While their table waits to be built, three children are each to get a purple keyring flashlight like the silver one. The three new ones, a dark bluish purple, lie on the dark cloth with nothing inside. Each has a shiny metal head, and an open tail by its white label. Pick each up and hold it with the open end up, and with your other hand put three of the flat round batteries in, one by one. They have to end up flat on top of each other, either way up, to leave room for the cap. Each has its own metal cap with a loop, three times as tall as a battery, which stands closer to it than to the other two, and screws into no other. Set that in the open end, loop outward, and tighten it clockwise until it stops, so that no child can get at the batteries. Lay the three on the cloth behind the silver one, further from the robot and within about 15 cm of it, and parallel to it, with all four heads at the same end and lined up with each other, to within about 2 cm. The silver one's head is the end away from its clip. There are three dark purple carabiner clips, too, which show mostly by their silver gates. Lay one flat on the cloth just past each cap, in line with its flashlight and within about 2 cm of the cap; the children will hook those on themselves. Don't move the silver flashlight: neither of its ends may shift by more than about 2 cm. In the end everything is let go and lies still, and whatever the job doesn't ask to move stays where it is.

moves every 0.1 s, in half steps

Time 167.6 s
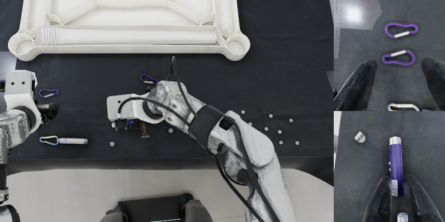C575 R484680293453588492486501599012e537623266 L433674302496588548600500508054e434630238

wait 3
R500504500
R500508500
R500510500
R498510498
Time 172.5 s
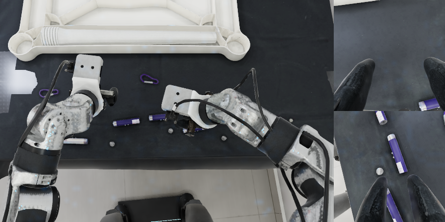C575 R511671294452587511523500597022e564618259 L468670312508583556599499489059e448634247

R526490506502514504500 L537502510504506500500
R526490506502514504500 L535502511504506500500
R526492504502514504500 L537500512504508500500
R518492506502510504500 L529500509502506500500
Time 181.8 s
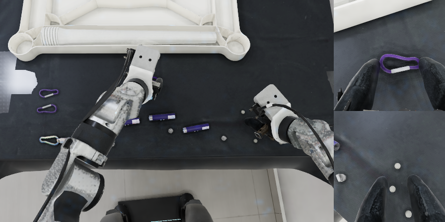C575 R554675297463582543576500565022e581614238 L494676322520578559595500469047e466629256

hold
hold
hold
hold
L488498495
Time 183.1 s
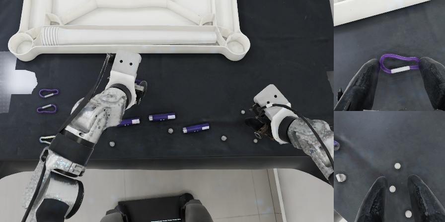C575 R554675297463582543576500565022e581614238 L485673318517578561597500474047e456633251

L475498486500496500500
L469498483498494500500
L469496483498494500500
L471496483498494500500
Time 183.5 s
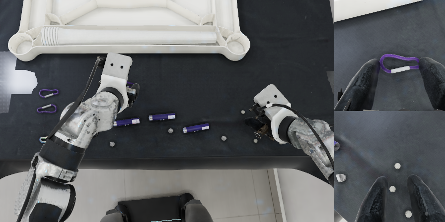C575 R554675297463582543576500565022e581614238 L480672316514578561597500477047e453634249

L469496483500494498500
L469496483500494498500
L477496486
L477498488498496500500
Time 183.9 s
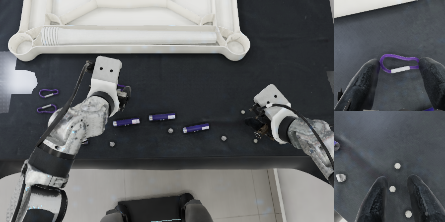C575 R554675297463582543576500565022e581614238 L476671314513577562598500480047e449635246

L473500485498494500500
L465502483498492500500
L468500481498494500500
L467498483498494500500
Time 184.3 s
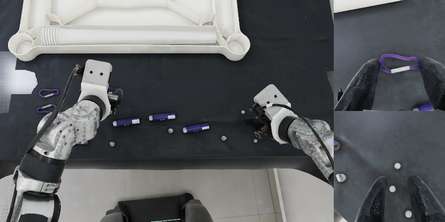C575 R554675297463582543576500565022e581614238 L471671312511578562599500483047e447636244

L467498483498494500500
L465500483498494500500
L473502485
L475502486500494500500
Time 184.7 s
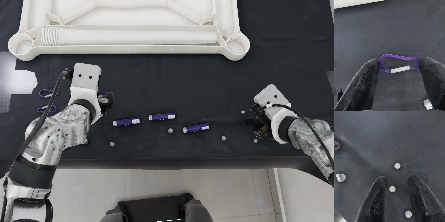C575 R554675297463582543576500565022e581614238 L466670309509578562599500486047e444636242

L473504485500494498500
L465504483498492500500
L463502482498492500500
L465504483498494498500
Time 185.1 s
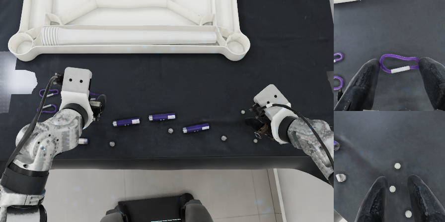C575 R554675297463582543576500565022e581614238 L461670307507578562599500489047e441637239

L463504482498494500500
L465504483500494500500
L477502486
L473504485500494498500
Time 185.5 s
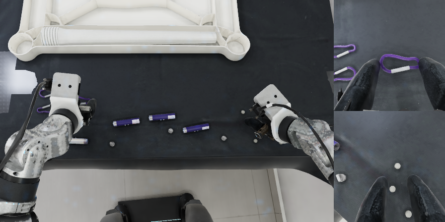C575 R554675297463582543576500565022e581614238 L456670305505578563600500492047e439637236

L471504485498494498500
L463506482498492498500
L465506483498492500500
L465506483500492500500
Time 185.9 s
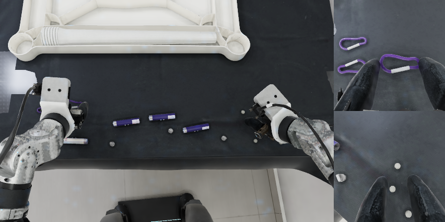C575 R554675297463582543576500565022e581614238 L451671303503578563600500495047e436637233

L465506483500492500500
L462506482500492498500
L471504487
L471504487
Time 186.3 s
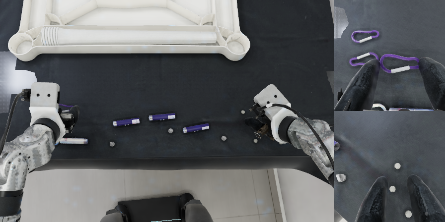C575 R554675297463582543576500565022e581614238 L447671301501578563600499498047e434636230

L469506485498494500500
L462508480498492502500
L462508482500492500500
L463508482500492500500
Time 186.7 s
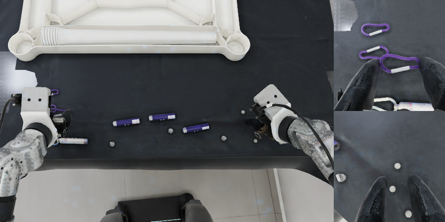C575 R554675297463582543576500565022e581614238 L442672298500578563600499501047e432636227

L463506484500492500500
L465506485500492502500
L467506487500494502500
L471508487500494502500
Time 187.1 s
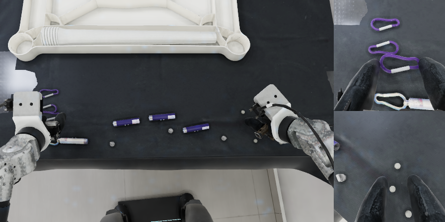C575 R554675297463582543576500565022e581614238 L439673297499578563600498504047e431635225

L471510487500494502500
L471512487498494502500
L471512487498494504500
L473514487498494504500
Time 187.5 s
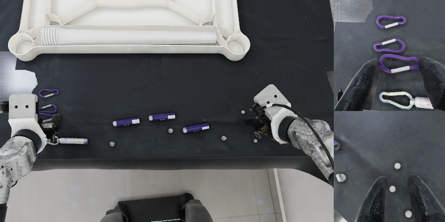C575 R554675297463582543576500565022e581614238 L436674296498577563600498505047e430635223

L473514487498494502500
L473512489498494502500
L475510488498494502500
L477510488498494504500
